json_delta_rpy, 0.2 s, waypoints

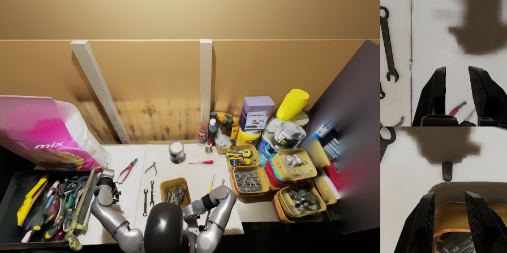R 134 -76 75, -1 0 -100, -31 95 0, 27. L 206 336 132, -18 -4 -98, -18 98 -1, 21. Camera -50 -61 1051, 66 0 -75, 3 -100 2

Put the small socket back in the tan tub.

{"right": {"position": {"x": -0.2, "y": -0.2, "z": -2.3}, "rotation": {"roll": -0.2, "pitch": 0.0, "yaw": 0.0}, "grip": 0.34}, "left": {"position": {"x": 0.0, "y": 0.0, "z": 0.1}, "grip": 0.25}}
